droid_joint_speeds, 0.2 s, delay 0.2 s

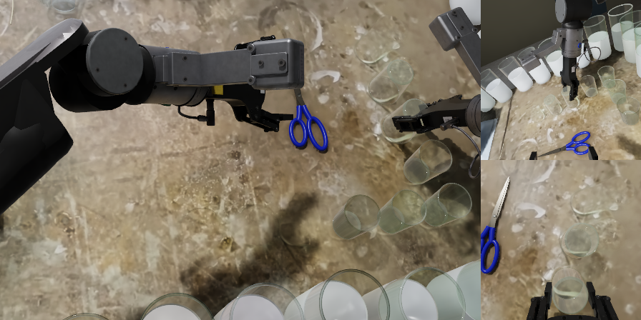R joints 28 64 -33 -64 35 43 39, 482 -506 55, 40 13 -91, 30 -95 0, 45. L joints -53 2 62 -67 -8 15 -42, 475 -249 202, 15 -85 -50, -92 6 -38, 70. Camera 142 2 864, 33 -25 -91, -17 -96 21

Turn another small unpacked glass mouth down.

[-0.05, 0.31, 0.07, -0.31, 0.12, 0.13, 0.14, 0.08, 0.00, 0.00, 0.00, 0.00, 0.00, 0.00, 0.00, 0.00]
